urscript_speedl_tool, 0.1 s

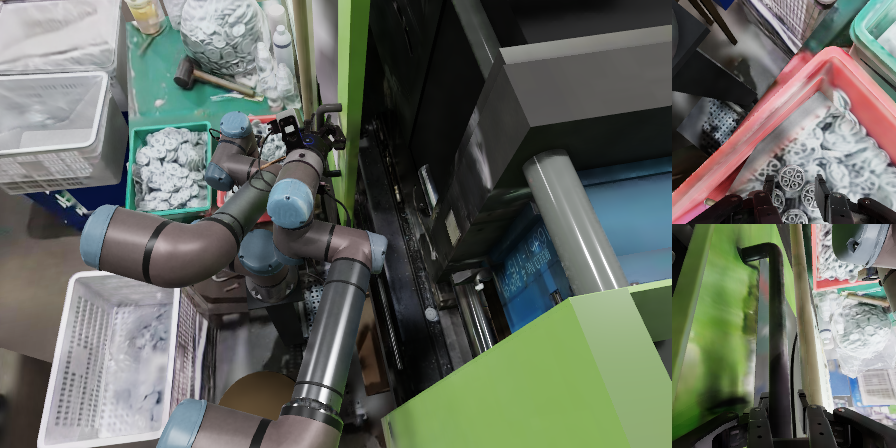R -34 825 650, 15 38 91, -99 0 17, 29. L -246 1246 734, 2 100 2, -74 0 67, 42. Camera 1318, 0 90 43, 100 0 0

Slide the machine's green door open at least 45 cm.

speedl(in_tool([-0.004, 0.001, -0.019, 0.00, 0.00, 0.00]), a=5) # right
rq_move(171) # right
speedl(in_tool([0.000, 0.000, 0.000, 0.00, 0.00, 0.00]), a=5) # left
rq_move(135) # left
